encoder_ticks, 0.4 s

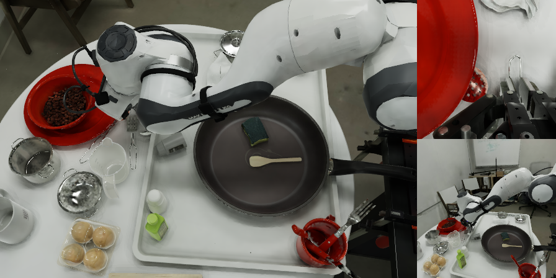R joints -10 82 5 -41 -21 129 -109, 799 -156 14, 11 -22 -97, -93 -37 -2, 14. Camera 557 303 785, 6 -45 -89, -99 -13 -1
1931,2981,2102,1582,1811,3517,811,14

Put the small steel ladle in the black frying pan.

1932,2962,2096,1559,1816,3512,928,0
